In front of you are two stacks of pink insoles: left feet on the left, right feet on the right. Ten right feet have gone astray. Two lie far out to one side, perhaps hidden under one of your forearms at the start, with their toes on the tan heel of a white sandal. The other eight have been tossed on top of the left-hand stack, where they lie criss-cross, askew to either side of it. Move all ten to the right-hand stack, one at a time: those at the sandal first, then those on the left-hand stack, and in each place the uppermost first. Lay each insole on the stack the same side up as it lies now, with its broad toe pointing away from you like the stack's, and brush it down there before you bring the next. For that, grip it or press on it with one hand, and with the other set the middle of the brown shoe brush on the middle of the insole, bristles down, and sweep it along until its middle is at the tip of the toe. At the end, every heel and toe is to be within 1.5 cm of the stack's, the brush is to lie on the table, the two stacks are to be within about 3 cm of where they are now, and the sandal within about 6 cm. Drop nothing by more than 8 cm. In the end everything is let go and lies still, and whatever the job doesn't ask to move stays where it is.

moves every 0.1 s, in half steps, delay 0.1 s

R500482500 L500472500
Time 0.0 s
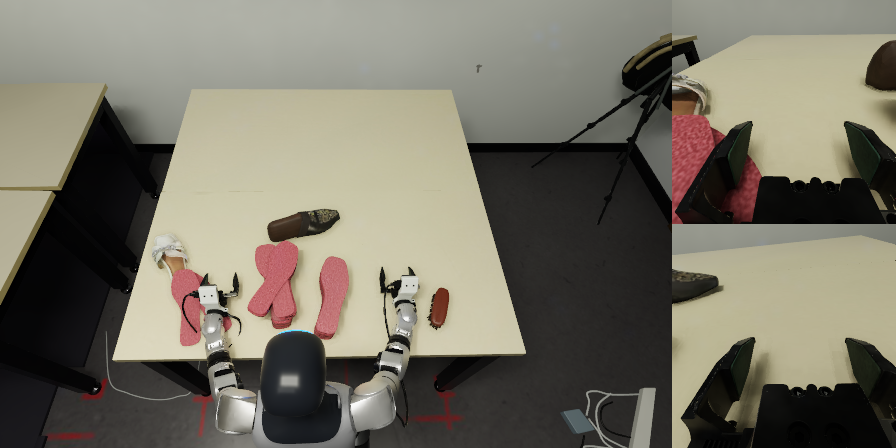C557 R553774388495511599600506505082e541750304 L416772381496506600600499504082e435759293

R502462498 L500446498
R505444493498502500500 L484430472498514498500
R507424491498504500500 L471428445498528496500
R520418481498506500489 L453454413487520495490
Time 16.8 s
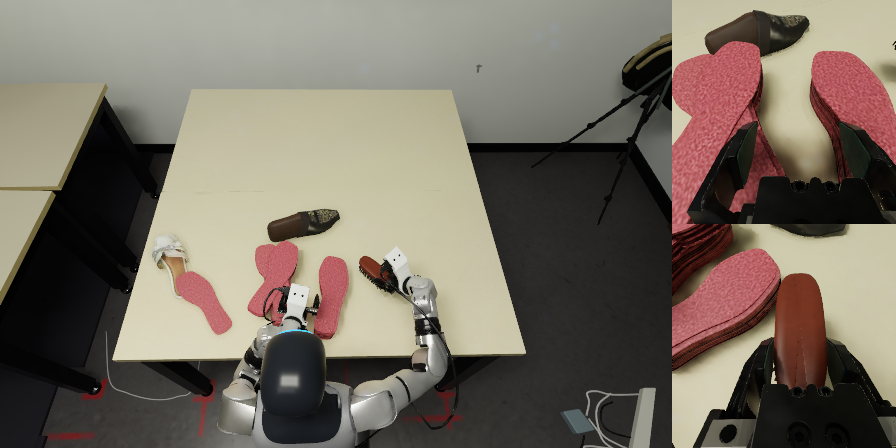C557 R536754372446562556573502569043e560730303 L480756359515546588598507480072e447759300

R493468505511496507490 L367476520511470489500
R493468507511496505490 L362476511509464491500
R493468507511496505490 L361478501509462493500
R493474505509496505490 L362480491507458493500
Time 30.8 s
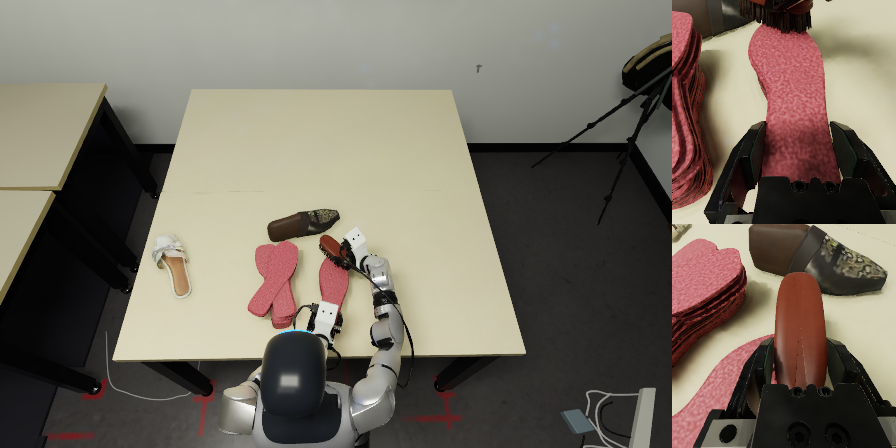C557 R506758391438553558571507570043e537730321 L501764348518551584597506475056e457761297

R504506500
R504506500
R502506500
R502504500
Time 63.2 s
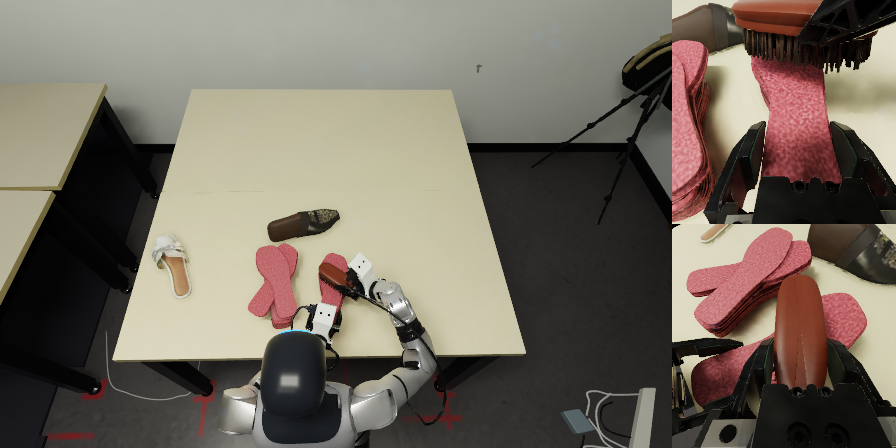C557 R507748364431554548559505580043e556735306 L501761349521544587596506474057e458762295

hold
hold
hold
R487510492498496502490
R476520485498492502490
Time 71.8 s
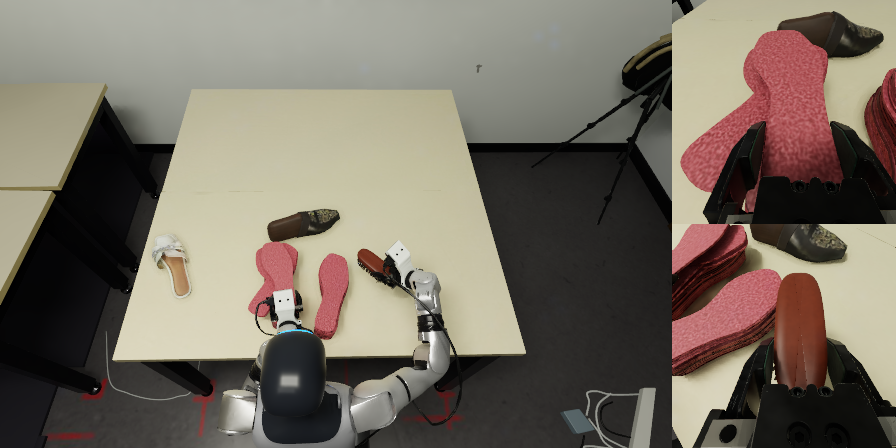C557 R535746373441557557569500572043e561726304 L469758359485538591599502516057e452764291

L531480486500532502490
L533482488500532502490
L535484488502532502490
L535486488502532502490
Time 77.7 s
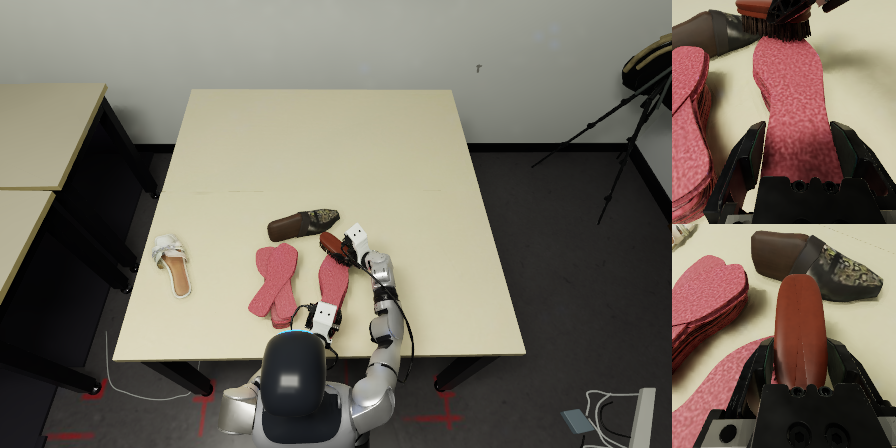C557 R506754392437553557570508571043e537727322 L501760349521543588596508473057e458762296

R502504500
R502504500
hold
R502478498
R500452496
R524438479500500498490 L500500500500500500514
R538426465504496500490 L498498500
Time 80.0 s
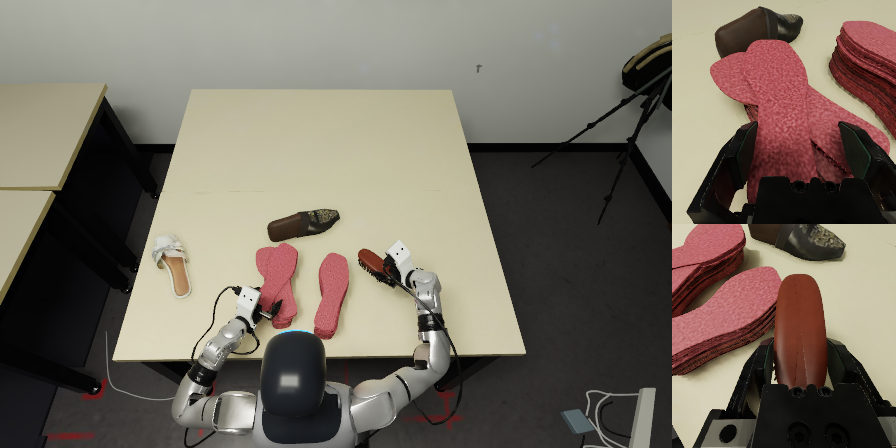C557 R535745373441558557570500572043e561726304 L458759358543540581588500453072e418748283

L483490508
L485490508504496503500
L485490506504496503500
L485492506504496503500
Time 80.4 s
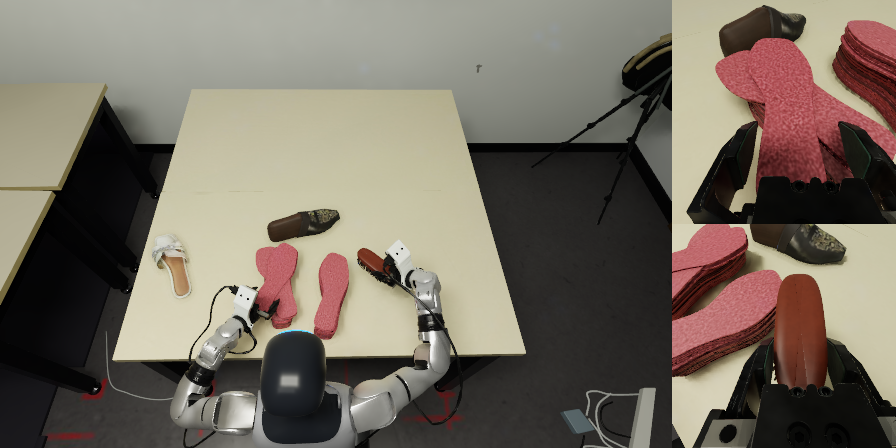C557 R535745373441557557569500572043e561726304 L457759358543540581588500453072e417748282

L489492505
L492494503
L496498502
hold
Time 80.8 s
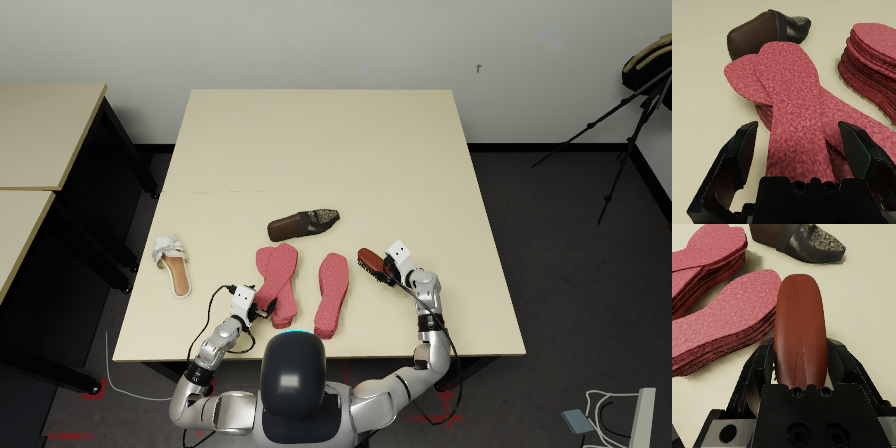C557 R535745373441557557570500572043e561726304 L455758359541539582589502455072e417748282

hold
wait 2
L502510502
L504518502
L504522503498502500500
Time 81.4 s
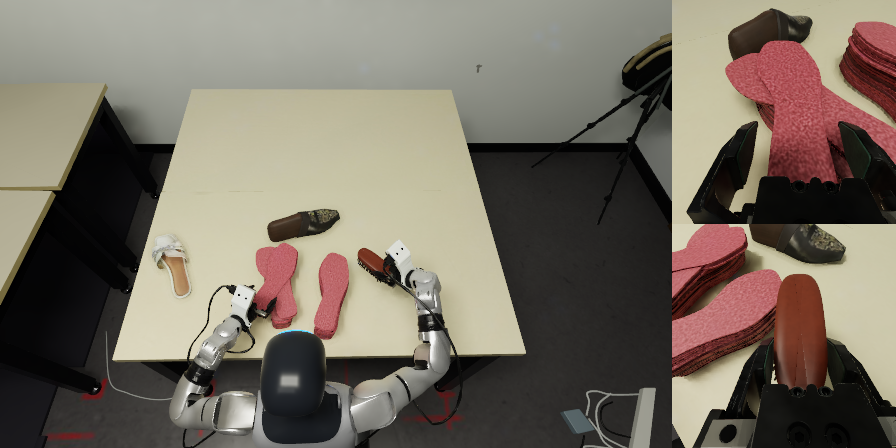C557 R535745373441557557570500572043e561726304 L455759360541539582589502455072e417748282

L504522502
L504520502
L504514502
L502516500
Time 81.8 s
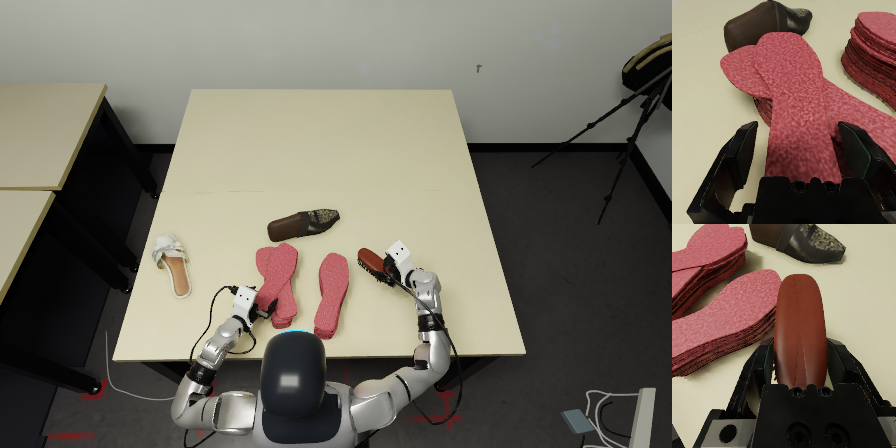C557 R535745373441558557570500572043e561726304 L455762360541540582589502454072e418749282

L502518500
L502514498500500500472
L502508498498500500472
L502508496498500500483
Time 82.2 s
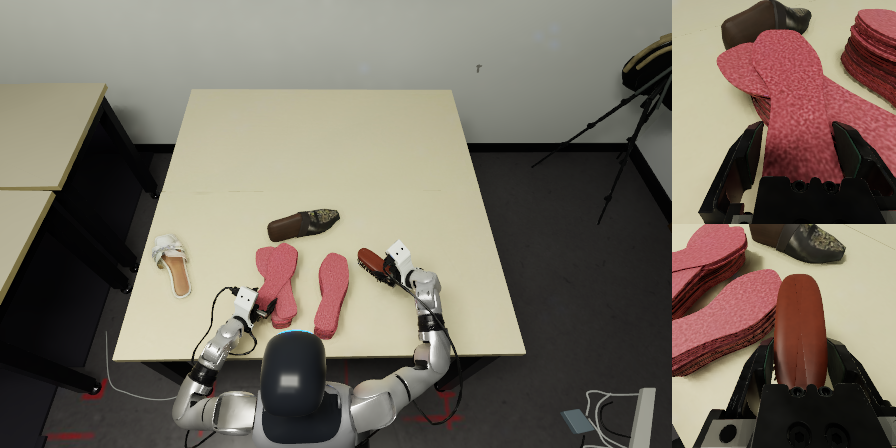C557 R535745373441558557570500572043e561726304 L455764360542539582589502454059e418749282

L502508496496500500487
L502508498498500500488
L502508498498500500488
L502506498
L500506498
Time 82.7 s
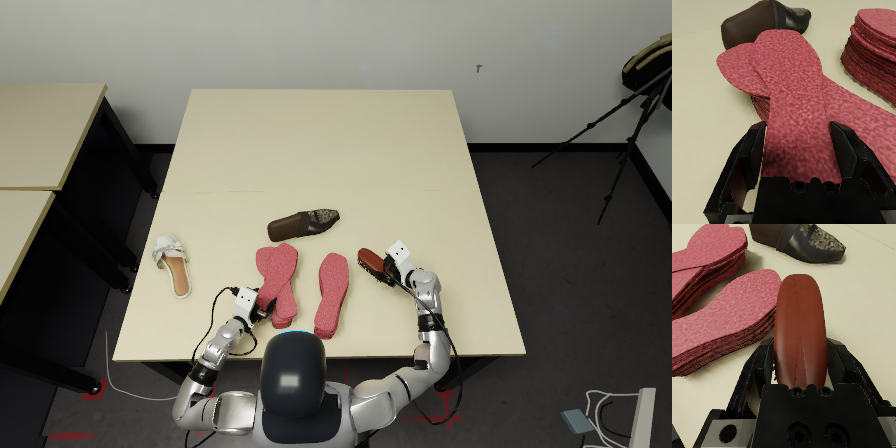C557 R535745373441558557570500572043e561726304 L456764360542539582589503454057e418749282

L500506498
L500506498
L500504498
L500504498
L500504498
L500504498
L500504498
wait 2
L500476500
L500450502
R490498497500498500490 L530440496498498500490
R481496496500496502490 L560434495
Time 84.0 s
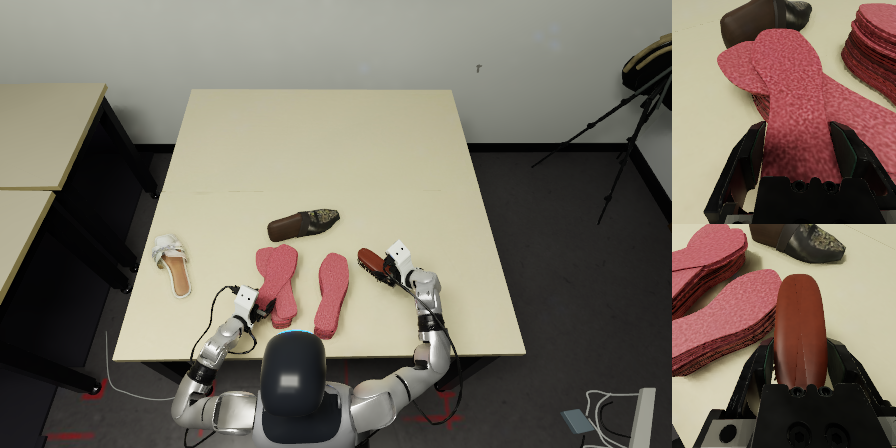C557 R535745373441558557570500572043e561726304 L455762360540544581589503455056e419749284

R465492492498494502490 L591450489506498497490
R456490489498494504490 L601472482502498500490
R442490485499492506490 L608484477502496502490
R436488484501490508490 L606486477502496502490
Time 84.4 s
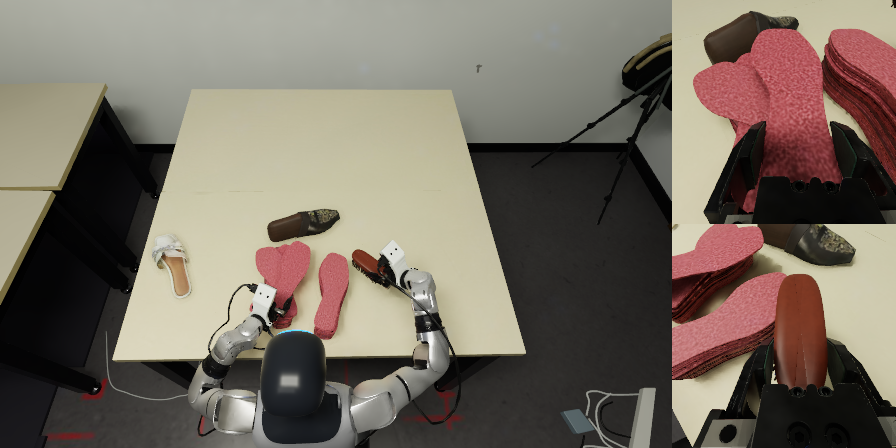C557 R529744372440558555568501573043e560726305 L470756358538543582590502457056e426753292

R433496480499490506490 L602486477502492502490
R433500478499490506490 L600488476502490504490
R435504476499490506490 L600492474502486504490
R441506477501490506490 L593496472502482504490
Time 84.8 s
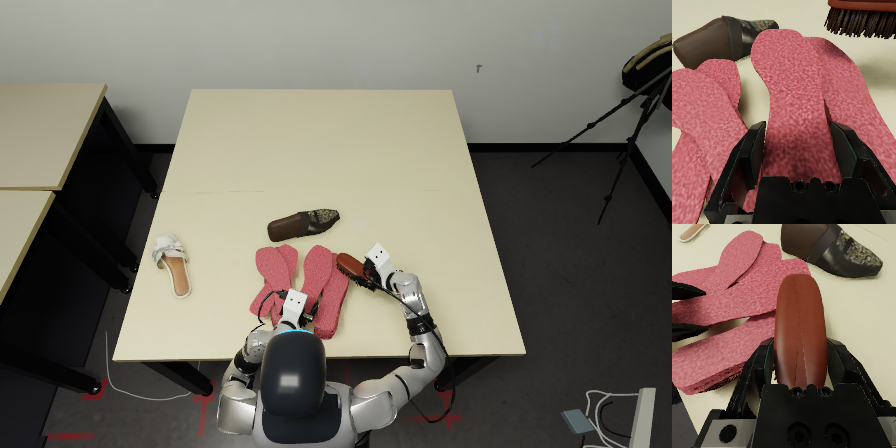C557 R518744368435556551563504577043e559729306 L488756353532545583593504462056e444759299

R449508478500492504490 L576502477504482503490
R455508481500494504490 L556506483504482502490
R466506486500494504490 L529510492506488499490
R472504489 L518508496504496498490
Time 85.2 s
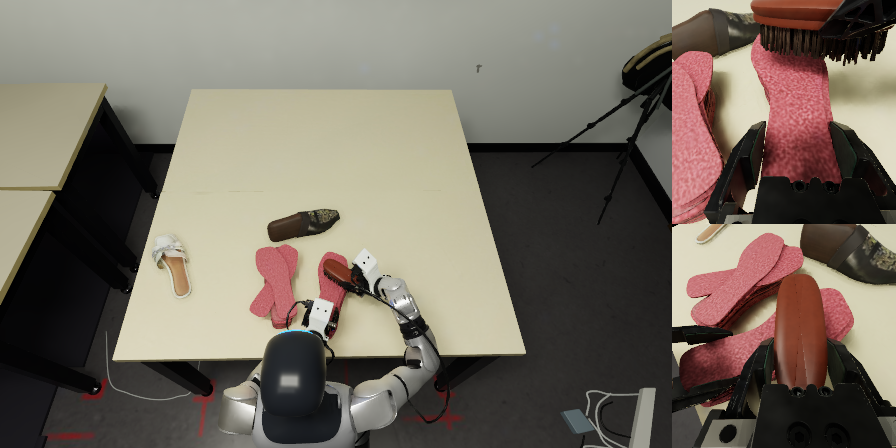C557 R510745365431555548560505580043e557732306 L499758349522546586596507472056e457760298

R483502494 L508502499e505506487
R489500495 L508498499e509504491
R496500498 L506496501
R496500498 L506494501
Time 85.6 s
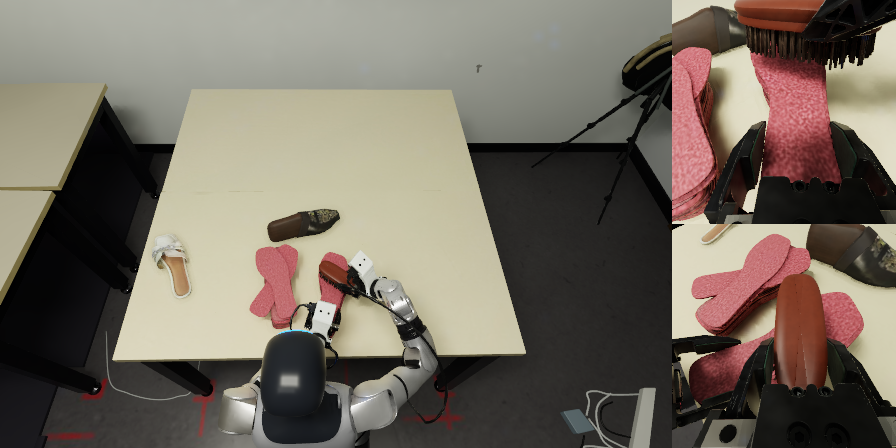C557 R508746364431554548559505580043e556733306 L500760349520545587596508474056e459761296

R496500498 L506494499
R496498498 L506494499
R496498498 L506494499
L506494499
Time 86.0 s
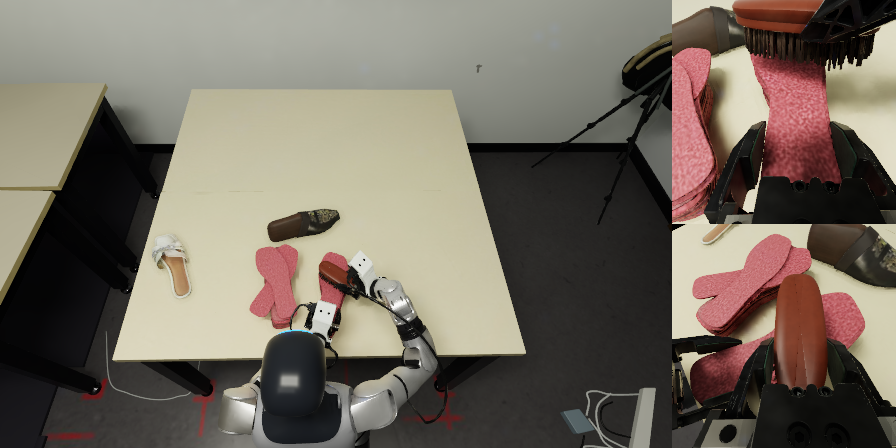C557 R508746364430554547559505581043e556733306 L500760349520545587596508473056e459761296

L506496499
L506496499
L504496500
hold
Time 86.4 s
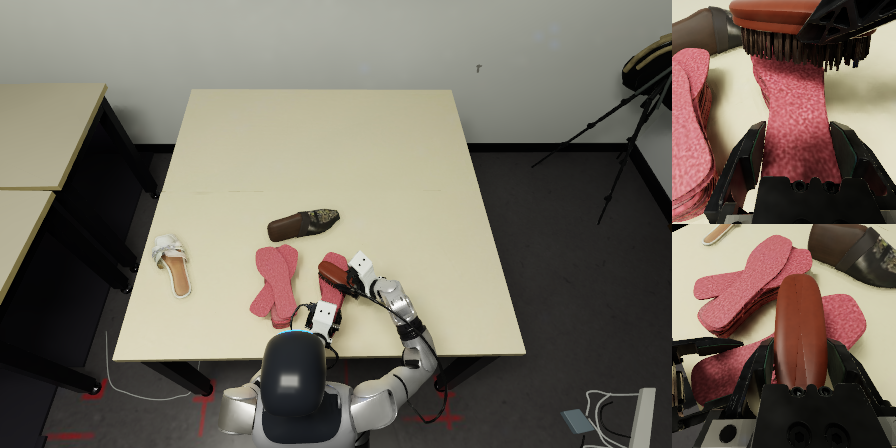C557 R507746364430554547559506581043e556734306 L501759349521545587596507473056e459761296

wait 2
R489512493498496500490
R476524487498492502490
R476536485498492502490
R483542490
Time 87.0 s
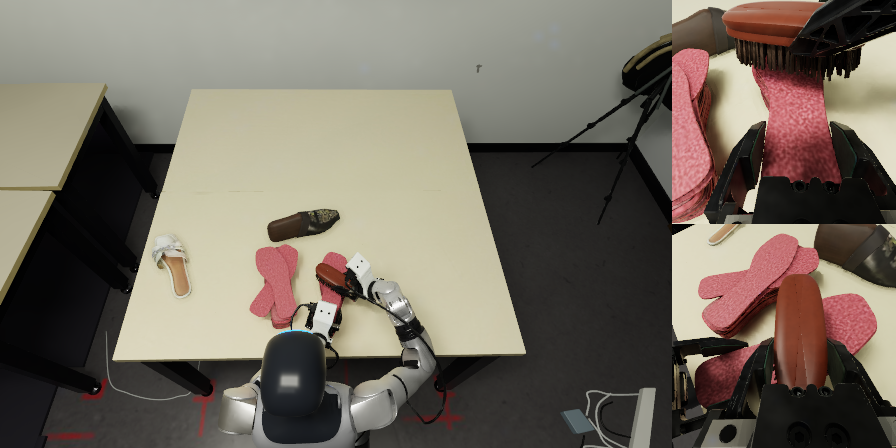C557 R505748362428553545557508582043e555735306 L501759349521545587596507473056e459761296

R494536497
R496530498
R501522506
R502520514497504494490
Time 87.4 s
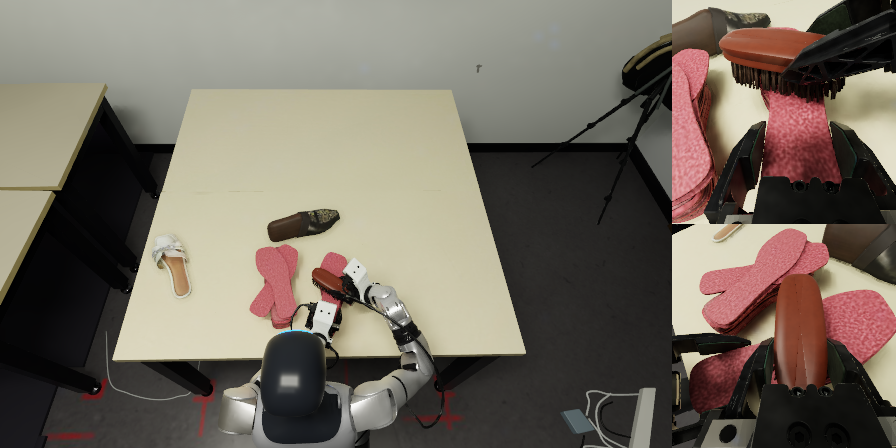C557 R503752362426551544555507583043e555738305 L501759349521545587596507473056e459761296

R508520531493508495490
R511520543493510495490
R515522561493514495490
R515522573495516495490
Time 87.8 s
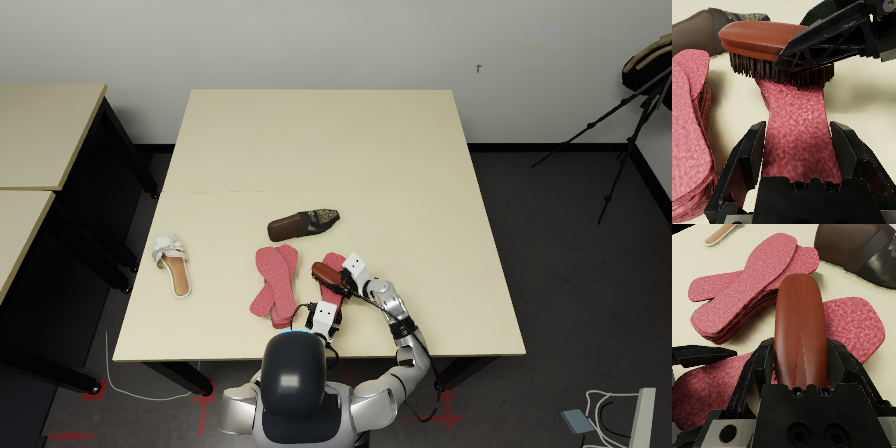C557 R503752368428551546557507582043e552737308 L501759349521545587596507473056e459761296

R516520583495516495490
R518520584495518495490
R522522578495516493490
R519522570495514493490
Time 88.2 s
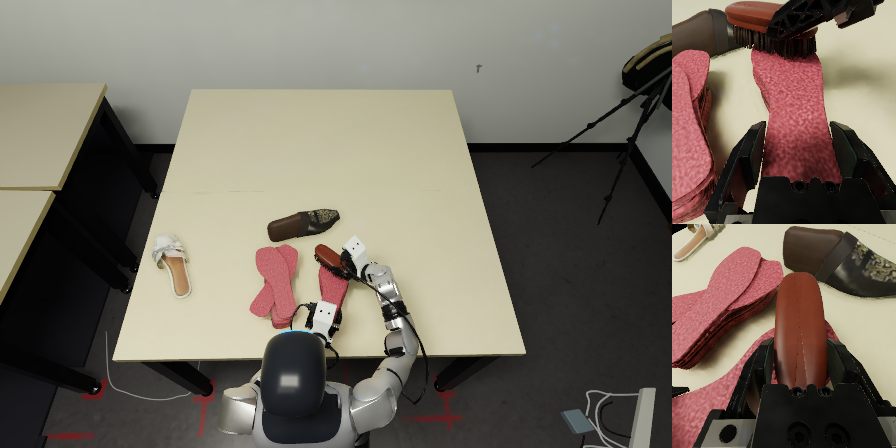C557 R504752382432551553565508576043e545733316 L501759349521544587596507473056e459761296

R519520556495512493490
R515522542495510495490
R513520523497506494490
R511520509497502492490
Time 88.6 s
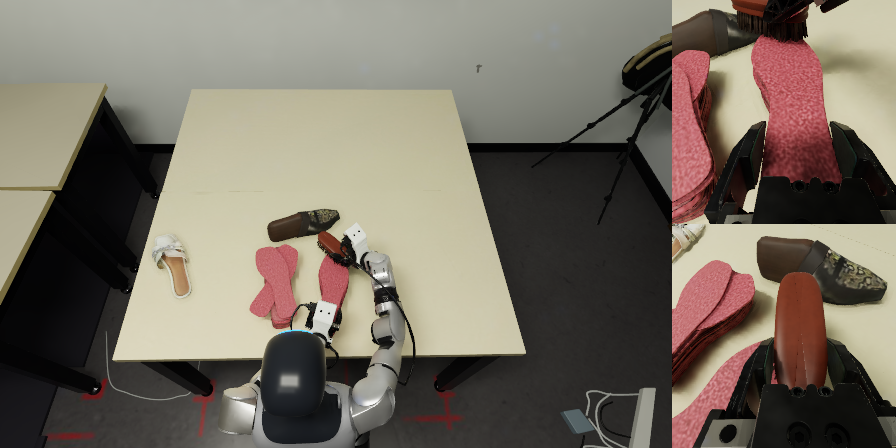C557 R505753392436552557570509571043e537727322 L501759349521544587596507473056e459761296

R508516499497500492490
R506516497495500493490
R505516495495500493490
R505516495495500493490
